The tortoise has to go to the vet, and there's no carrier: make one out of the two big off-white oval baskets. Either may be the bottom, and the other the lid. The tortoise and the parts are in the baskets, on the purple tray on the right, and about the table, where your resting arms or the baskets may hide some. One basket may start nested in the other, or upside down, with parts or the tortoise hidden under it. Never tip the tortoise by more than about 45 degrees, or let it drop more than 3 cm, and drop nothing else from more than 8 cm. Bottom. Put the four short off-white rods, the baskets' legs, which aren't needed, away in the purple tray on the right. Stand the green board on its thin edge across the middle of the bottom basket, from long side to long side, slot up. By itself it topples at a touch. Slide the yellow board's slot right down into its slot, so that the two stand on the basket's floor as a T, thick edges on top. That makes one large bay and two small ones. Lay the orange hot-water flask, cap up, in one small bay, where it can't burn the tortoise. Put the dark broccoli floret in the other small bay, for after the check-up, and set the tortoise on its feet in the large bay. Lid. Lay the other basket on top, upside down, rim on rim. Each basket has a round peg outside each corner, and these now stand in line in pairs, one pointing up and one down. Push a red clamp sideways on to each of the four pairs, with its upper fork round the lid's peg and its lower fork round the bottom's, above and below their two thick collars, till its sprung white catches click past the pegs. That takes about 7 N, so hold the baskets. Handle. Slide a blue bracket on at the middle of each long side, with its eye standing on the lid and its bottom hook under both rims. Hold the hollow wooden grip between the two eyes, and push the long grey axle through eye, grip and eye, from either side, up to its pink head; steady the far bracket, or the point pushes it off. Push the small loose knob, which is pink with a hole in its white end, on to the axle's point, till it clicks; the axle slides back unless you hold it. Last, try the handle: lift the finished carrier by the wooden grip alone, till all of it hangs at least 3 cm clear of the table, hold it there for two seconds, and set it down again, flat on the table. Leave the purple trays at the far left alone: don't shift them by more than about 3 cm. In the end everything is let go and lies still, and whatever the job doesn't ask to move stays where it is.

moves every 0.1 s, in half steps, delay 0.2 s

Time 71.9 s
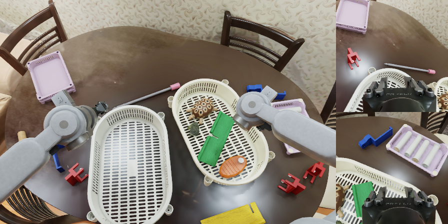C558 R573720373529589534574502433044e620640291 L437697376504576565584462539039e372646259

R398560505492468513500e472524532
R422560503493476507500
R440556504495482505500
R463540504497488504500
R480528501498492502500
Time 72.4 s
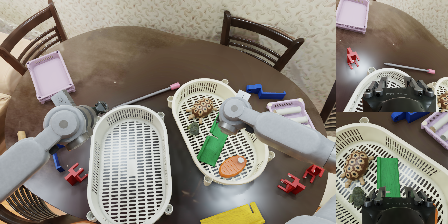C558 R551733375512593535588506453044e615646297 L437697376504576565584462539039e372646259

R490512500
R498504500
hold
hold
R498500500500500502540
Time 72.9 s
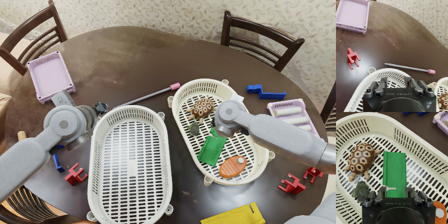C558 R548736375510593535589507456044e613648298 L437697376504576565584462539039e372646259

R498500500500500502540
R502500498498500500540
R502498500500500500522
R502498502500500500510
R502496502
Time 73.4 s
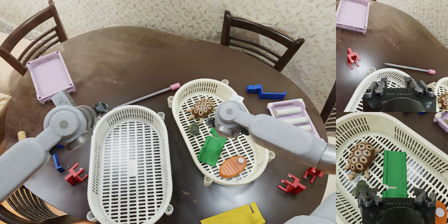C558 R548737375510594534590507456092e613648298 L437697376504576565584462539039e372646259

hold
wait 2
R503510507
R504524511
R504548515
R504566515
